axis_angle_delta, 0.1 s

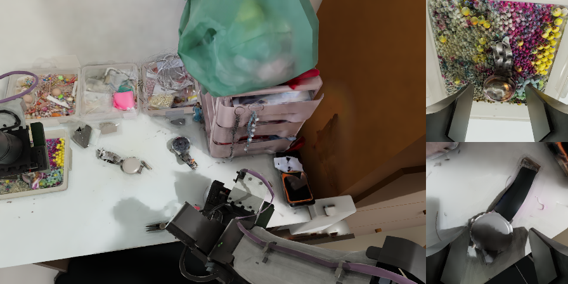R 238 -145 20, 68 -45 -58, -54 -84 3, 76. L 384 297 32, 34 3 -94, 9 -100 0, 67. Camera 72 -11 673, 46 -14 -88, -16 -98 8

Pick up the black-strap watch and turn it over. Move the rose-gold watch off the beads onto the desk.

right position: 0.5 0.8 0.0; rotation: 0.82 -0.46 0.33 1.8; gripper: 7.5
left position: 0.1 0.1 -0.2; rotation: 0.72 0.69 0.00 0.2; gripper: 6.6
